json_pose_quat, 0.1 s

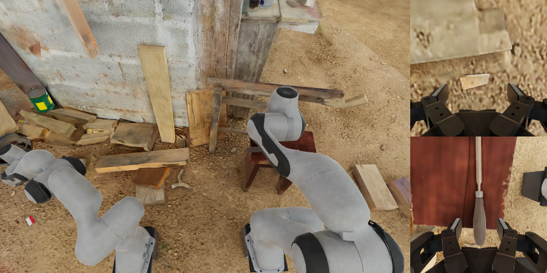R 346 -287 519, -1 2 -100, -100 2 1, 52. L 405 934 79, -1 -7 -100, -98 20 -1, 85. Camera -160 -1 1376, 54 -3 -84, -3 -100 1
{"right": {"position": [0.346, -0.287, 0.519], "rotation": [0.004, -0.701, 0.713, 0.008], "gripper": 0.052}, "left": {"position": [0.405, 0.934, 0.079], "rotation": [0.025, 0.631, -0.775, 0.024], "gripper": 0.085}}

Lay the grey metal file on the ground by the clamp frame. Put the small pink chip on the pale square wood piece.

{"right": {"position": [0.346, -0.287, 0.492], "rotation": [0.004, -0.703, 0.711, 0.008]}, "left": {"position": [0.411, 0.936, 0.052], "rotation": [0.016, 0.656, -0.754, 0.014]}}
